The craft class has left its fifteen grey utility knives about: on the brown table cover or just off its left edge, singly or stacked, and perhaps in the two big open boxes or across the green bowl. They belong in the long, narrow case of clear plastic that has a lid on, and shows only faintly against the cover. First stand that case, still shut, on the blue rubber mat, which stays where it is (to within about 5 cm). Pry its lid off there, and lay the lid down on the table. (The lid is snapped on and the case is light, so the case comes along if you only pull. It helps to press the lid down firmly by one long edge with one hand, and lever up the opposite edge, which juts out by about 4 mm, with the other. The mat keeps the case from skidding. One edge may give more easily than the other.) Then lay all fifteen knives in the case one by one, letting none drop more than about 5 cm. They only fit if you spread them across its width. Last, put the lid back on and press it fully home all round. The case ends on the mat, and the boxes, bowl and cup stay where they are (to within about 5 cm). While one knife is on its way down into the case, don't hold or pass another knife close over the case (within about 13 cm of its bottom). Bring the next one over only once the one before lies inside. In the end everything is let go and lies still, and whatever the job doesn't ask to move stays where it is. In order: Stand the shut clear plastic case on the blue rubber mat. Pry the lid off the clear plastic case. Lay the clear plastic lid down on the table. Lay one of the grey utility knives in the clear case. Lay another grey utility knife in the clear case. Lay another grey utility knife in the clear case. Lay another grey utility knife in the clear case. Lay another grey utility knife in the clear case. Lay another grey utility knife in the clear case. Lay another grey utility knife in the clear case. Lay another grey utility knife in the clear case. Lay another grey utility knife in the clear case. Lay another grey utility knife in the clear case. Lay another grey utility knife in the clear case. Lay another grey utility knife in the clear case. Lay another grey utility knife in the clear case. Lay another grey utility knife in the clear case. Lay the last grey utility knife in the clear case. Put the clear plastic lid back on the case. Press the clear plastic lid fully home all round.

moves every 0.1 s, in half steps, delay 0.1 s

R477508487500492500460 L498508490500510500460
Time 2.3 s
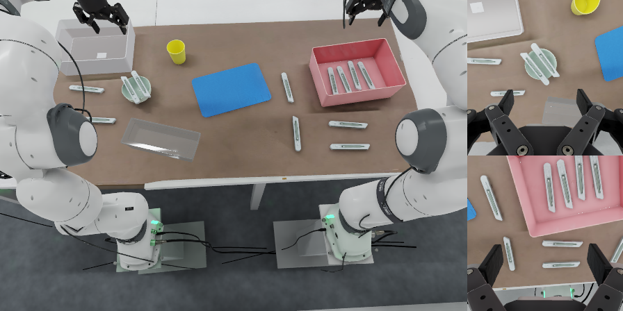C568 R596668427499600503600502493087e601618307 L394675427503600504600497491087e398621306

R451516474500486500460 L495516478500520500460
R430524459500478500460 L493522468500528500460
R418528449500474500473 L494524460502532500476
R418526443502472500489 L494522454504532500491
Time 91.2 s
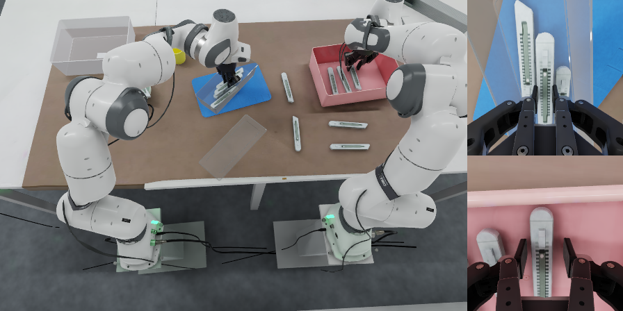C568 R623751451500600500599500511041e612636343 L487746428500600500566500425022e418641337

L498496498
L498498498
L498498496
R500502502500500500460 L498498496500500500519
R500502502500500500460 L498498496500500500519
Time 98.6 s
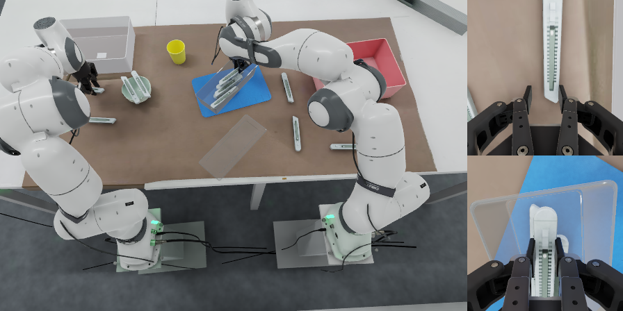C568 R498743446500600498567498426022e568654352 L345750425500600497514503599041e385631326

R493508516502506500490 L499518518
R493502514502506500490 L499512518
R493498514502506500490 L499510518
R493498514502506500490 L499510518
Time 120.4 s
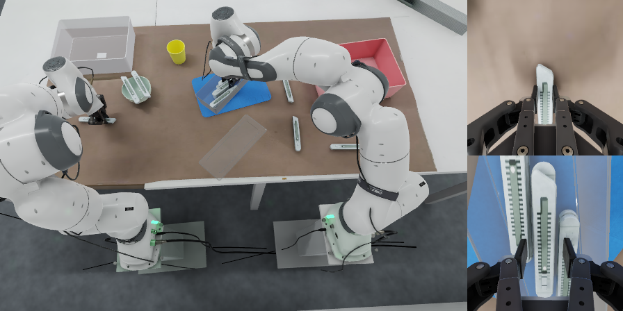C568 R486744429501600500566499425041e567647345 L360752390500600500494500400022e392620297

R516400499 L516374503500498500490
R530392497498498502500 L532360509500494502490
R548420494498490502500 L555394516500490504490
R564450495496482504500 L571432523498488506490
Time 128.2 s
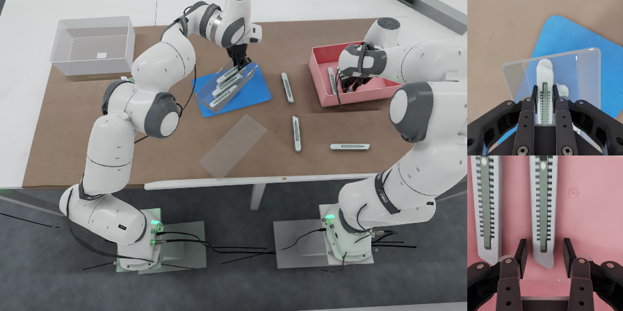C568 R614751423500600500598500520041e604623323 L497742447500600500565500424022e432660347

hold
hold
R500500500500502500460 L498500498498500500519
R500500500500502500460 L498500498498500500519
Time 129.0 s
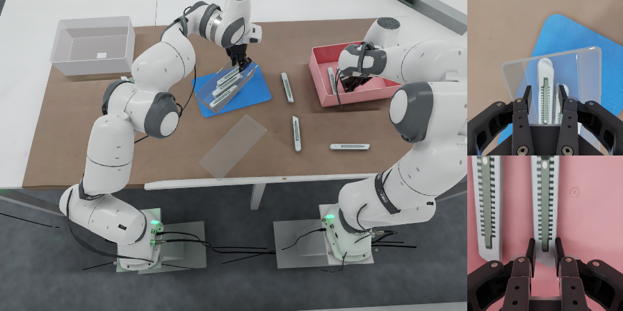C568 R614751423500600499598500520022e604623323 L497742447500600500565500424041e432660347

R500500500500500500478
hold
hold
hold
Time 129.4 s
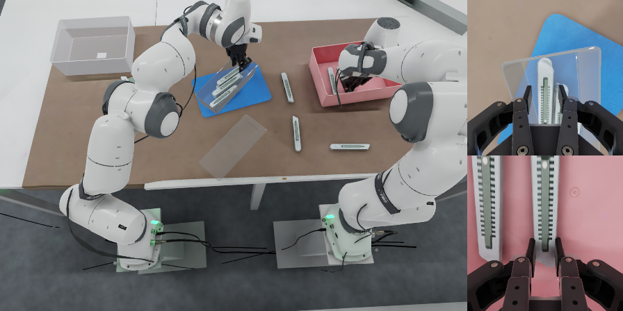C568 R614751423500600499598500520022e604623323 L497742447500600500565500424041e432660347

hold
R500452500 L500456498
R502406500 L500414498
R500378498 L484408495500496500500
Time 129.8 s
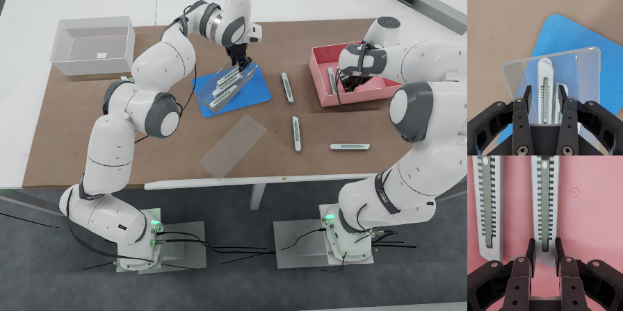C568 R614750424500600499598500520022e604623322 L497740447500600499566499425041e432660347

R500366494 L470420491502492500500
R499372488 L459442484502488500500
R499408486 L461466480500490500500
R475428485504506500490 L447478472498482500500
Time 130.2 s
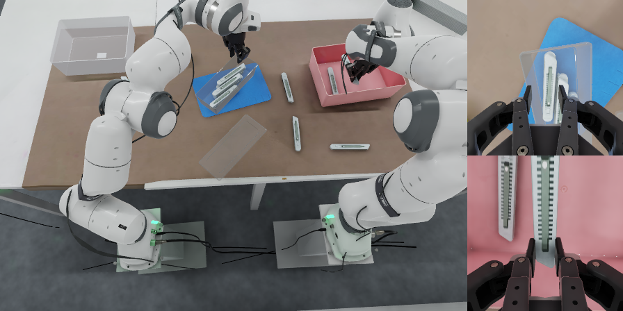C568 R614732425500600498598500520022e604621316 L495729448500600501568500426041e430657346

R451442484502510500490 L433486465498474500500
R451460486502510500490 L445490468498476498500
R435470485502514498490 L437490465500476498500
R425478483502518498490 L429490463500472496500
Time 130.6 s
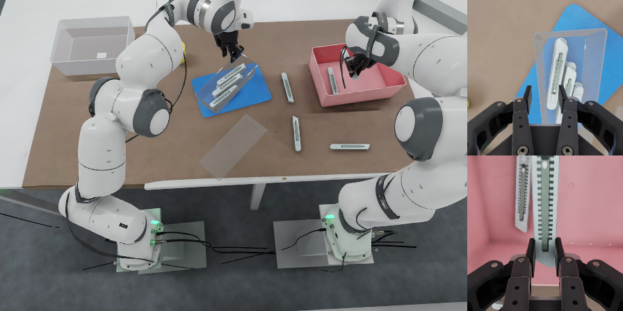C568 R609725424499600499599501517022e603619312 L487727446499600500574501433041e426652344

R413484480502522498490 L420492461500470496500
R405486478502522498490 L410492458500468496500
R405488476502522498490 L406492456502466496500
R407488474502522498490 L408492454502466496500
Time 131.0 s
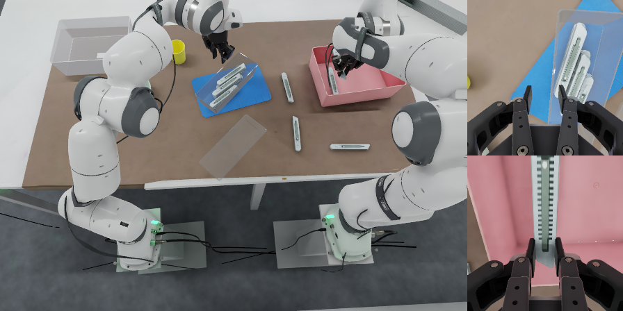C568 R596724424500600499600500508022e601619311 L477726444498600499582501443041e421645340

R409490474502522500490 L408492452502466496500
R409490474502524500490 L410494452502466496500
R411490474502524498490 L410494454502464496500
R411488476502524498490 L412494454502464496500
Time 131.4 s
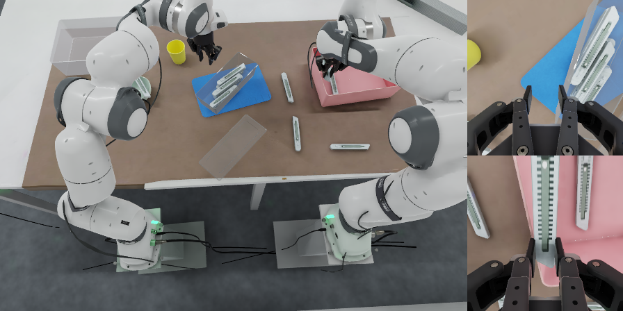C568 R582724422499600499600501498022e599619311 L464725441498600499590501456041e416638334

R411488478502522498490 L412494454502464494500
R411488480502522498490 L414494454504466494500
R409488482502522498490 L414494454504466494500
R409490484502524500490 L414494452504466494500
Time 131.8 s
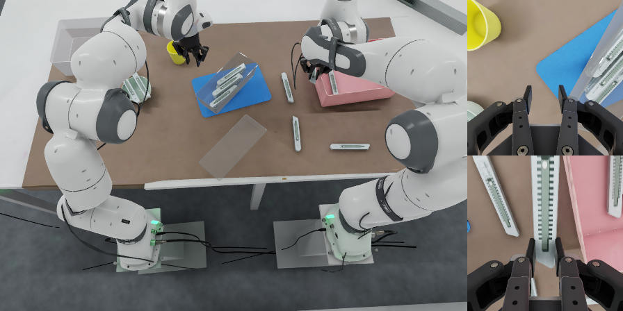C568 R568723419500600499599500487022e596619310 L451725438498600499596502471041e412633329

R408494488502524500490 L414494452502464494500
R408496490502522500490 L414494454502464494500
R408500494500522498490 L416494454504464494500
R406502496500522498490 L418494457504464494500
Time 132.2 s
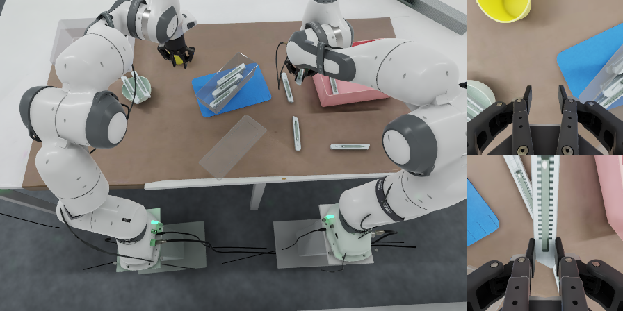C568 R554722417499600500597500477022e594619310 L438724434497600498599502486041e408629323

R404502496500522498490 L418494455504466494500
R406502498500522498490 L418494455504466494500
R408502498500522498490 L418496455504466494500
R410502498502522496490 L420496455504464494500
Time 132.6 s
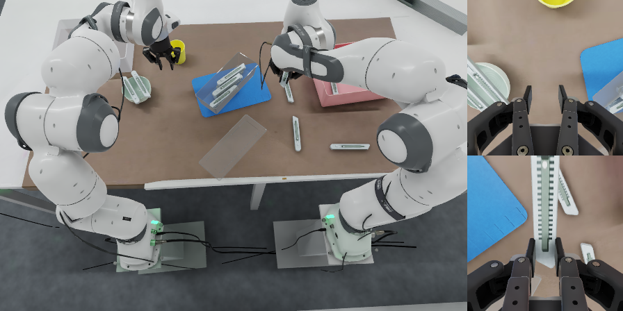C568 R539722415499600499594501467022e592621314 L425723431497600498600503502041e405626318

R410502500502522496490 L422496455506464492500
R410502500502522494490 L422496457506464492500
R410502502502522494490 L422496457506464492500
R412504504502522494490 L422496455506464494500
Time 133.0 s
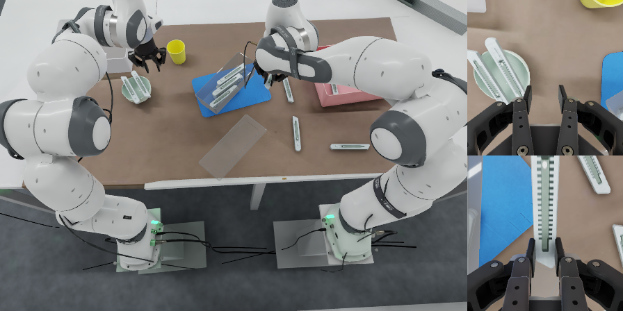C568 R525723413497600498590502457022e589622318 L413722428497600498598503517041e402624314

R412504504504522492490 L424496455506464494500
R414504504504520492490 L426496457506466494500
R412504504504520492490 L426498457506464494500
R412502506504520492490 L424500457506464494500
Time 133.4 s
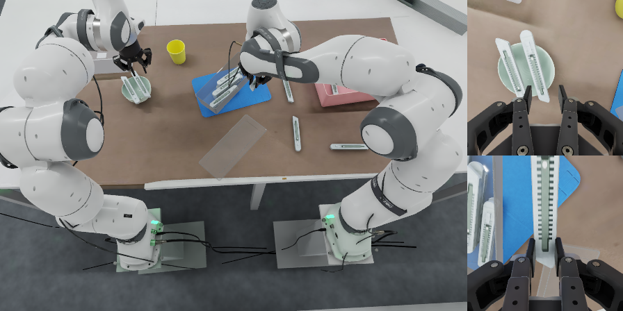C568 R511723411497600497585501447022e585625323 L400721425497600498594503533041e399623310

R410502506506522492490 L428510459506464494500
R410504508506522492490 L432518459506464494500
R408504506506520492490 L451538466506474494500
R408504506506520494490 L469554471506484494500
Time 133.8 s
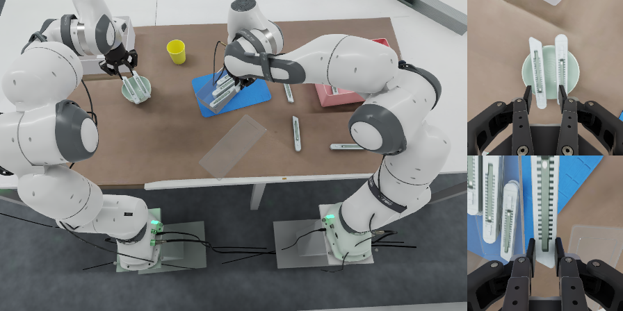C568 R497723410497600497579500439022e579629327 L388722421497600498588503547041e397622308

R408504508506520494490 L489562476506490494500
R408506508506522494490 L501568480504492494500
R410512508506522492490 L505550484504494494500
R411518510506524492490 L504534490504494494500
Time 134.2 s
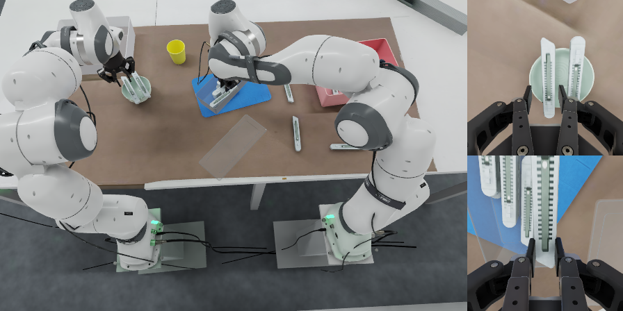C568 R483724408497600497572500431022e573634332 L385730419498600498586503550041e397622308

R429530513506516492490 L504518492504494494500
R447538516508510494490 L504510492504494494500
R471544517508506494490 L504508492506494494500
R487546517508504494490 L504510492506494494500
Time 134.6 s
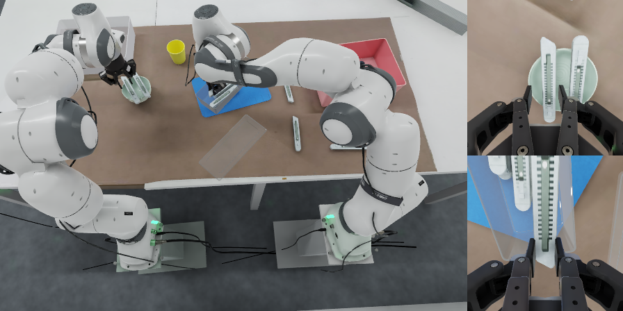C568 R473728407498600495567498426022e567639336 L385732419498600498586503550041e397622309

R495540516510502494490 L502514490504496496500
R497536514512502497490 L503516488
R497534512512502497490 L504514490
R500534508514500497490 L506514494
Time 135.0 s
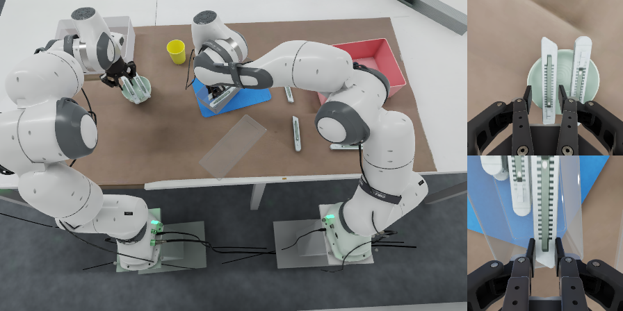C568 R472734408498600494566496425022e565642338 L385735419499600499585501552041e397622309

R502534504514500495490 L504514496
R504532502514500495490 L504514498
R504528502512500495490 L504514498
R504526502512500497490 L504514500
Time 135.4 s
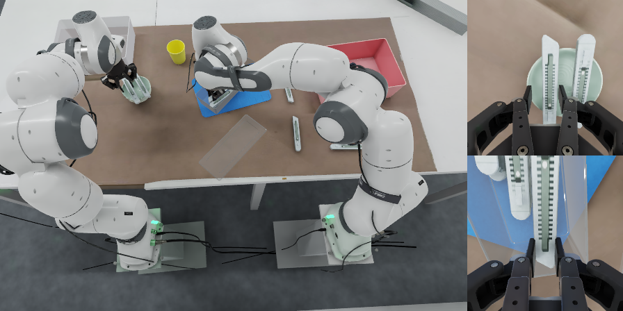C568 R472738407499600494566497425022e565643339 L385737418500600500585501552041e397622309

R504524504512502497490 L504514500
R506526504512502497490 L504516502
R506522504512500497490 L504514502
R504516506512500497490 L504510504
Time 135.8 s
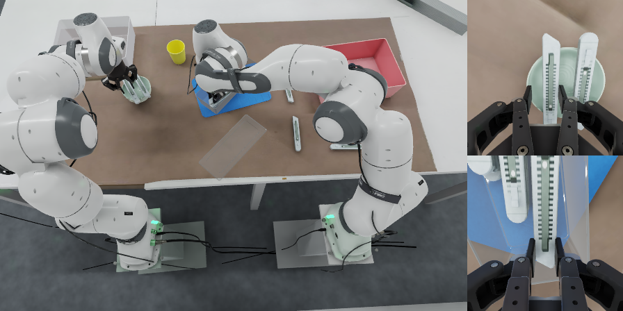C568 R472741407499600494566496425022e564643339 L385738417500600500585500552041e397622309

R504510506512500497490 L504508504
R504508508512500497490 L504506504
R504506508512500497490 L504504504
R504506508512500497490 L504504504
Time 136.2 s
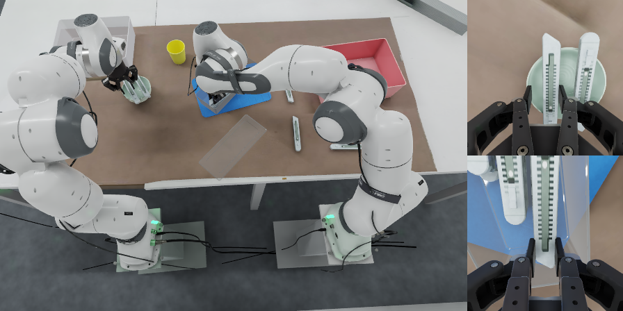C568 R472742407499600494566497425022e564643339 L385739417500600500585500552041e397623310

R502506504510500496490 L504504504
R504502500508500496490 L504504504
R504496498 L502502502
R506494498
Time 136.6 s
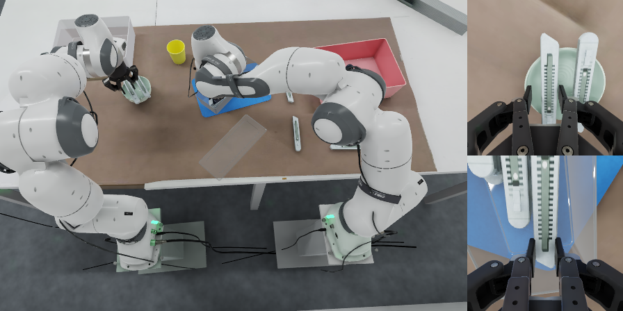C568 R472743408500600499566499425022e564643338 L385739418500600500585500552041e397623310

R506492498
R506492500
R504494498
R502498498
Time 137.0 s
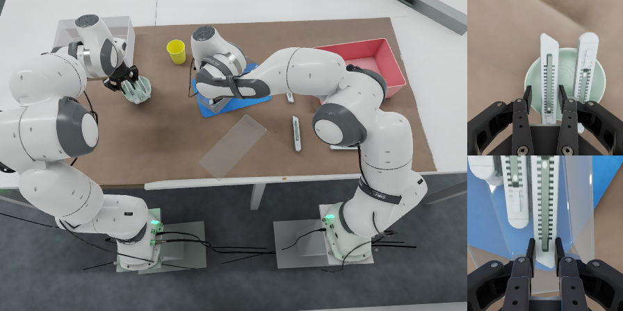C568 R472742408500600500566500425022e564643338 L385740418500600500585500552041e397623310

hold
hold
hold
hold
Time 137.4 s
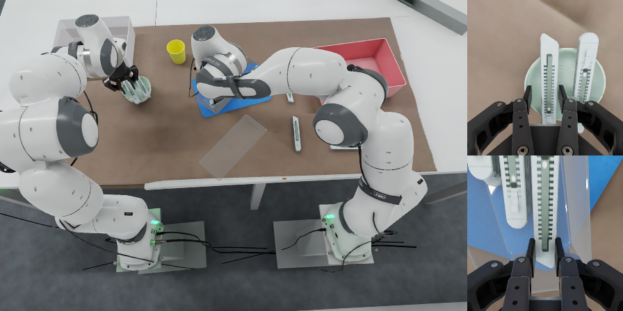C568 R473742407501600500566500425022e564642337 L385739418500600500585500552041e397623310

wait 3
R498502502498500502519 L500500500500500500460
R498502502498500502519 L500500500500500500460
R498502502498500502519 L500500500500500500461
R498502500498500502513 L500500500500500500477
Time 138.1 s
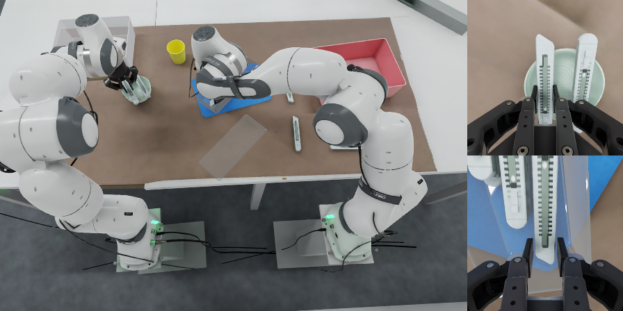C568 R473742407501600500566500425034e564642337 L385739418500600500585500552022e397623310

L500500500500500500478
L500500500500500500478
hold
R496502498
R496502498
R496502498
R496502498
R498456498 L500464498
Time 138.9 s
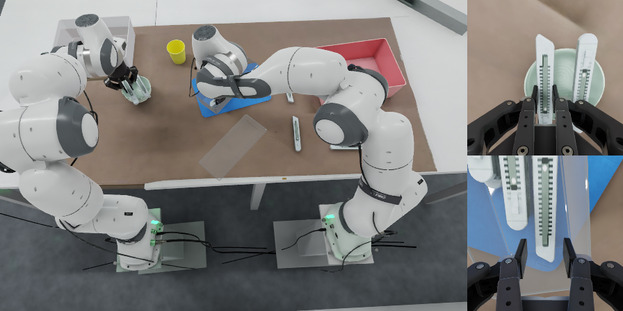C568 R473742408500600500566500425041e564642337 L385739418500600500585500552022e397623310

R502410500 L502428498
R530398507500494500500 L520414499498504500490
R560400513500488498500 L538414494498510500490
R585428516500482496500 L556434492498520500490
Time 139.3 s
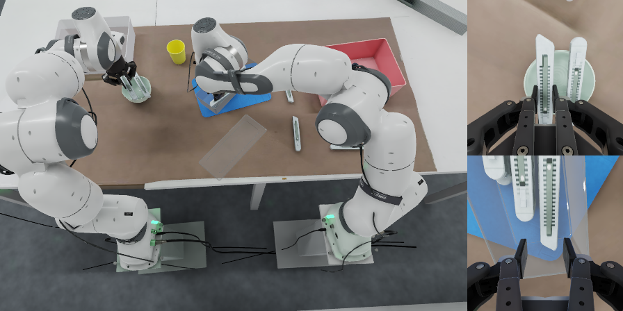C568 R473734409499600500566501425041e566640336 L386732420500600501586500552022e397622309

R601456514498480496500 L566458491498528500490
R608480511498480496500 L570478491498532500490
R610488507498478496500 L570488491498532500490
R608490507498478496500 L568490493498530502490
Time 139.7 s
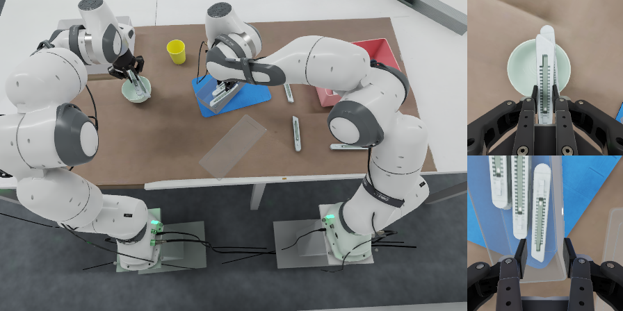C568 R485728414499600500572501431041e572635334 L396726421501600501592499540022e398622306

R604486506500478498500 L568490493498530502490
R602486508502480498500 L568490495498530502490
R602484510502480500500 L566490497496530502490
R602484510502480500500 L566492499496530502490
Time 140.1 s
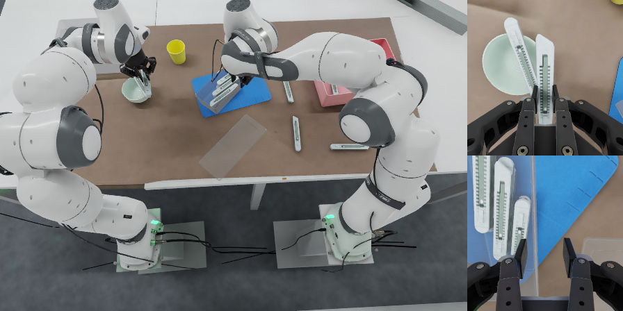C568 R499727417500600499579499438041e578632332 L408726421501600502597499525022e400622306

R604484510502480500500 L566494501496530502490
R604484512502480498500 L566498503496528502490
R604484512502480498500 L566500505496528502490
R602484512502480500500 L568500505496528502490
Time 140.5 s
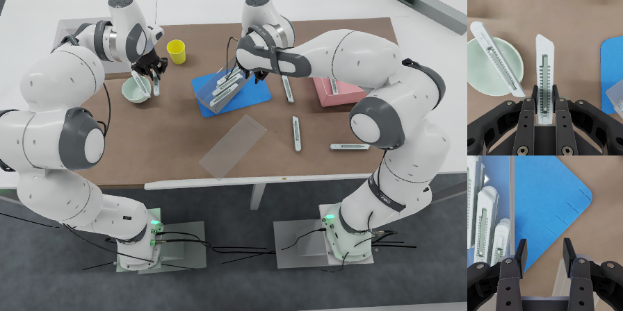C568 R513727421500600499584499446041e583629330 L418725421501600502599499510022e402622307

R600484512502480500500 L568498507496530502490
R602484512502480500500 L568498507496530502490
R600484512502478500500 L566498507496530502490
R600484512502478500500 L566498507496530502490
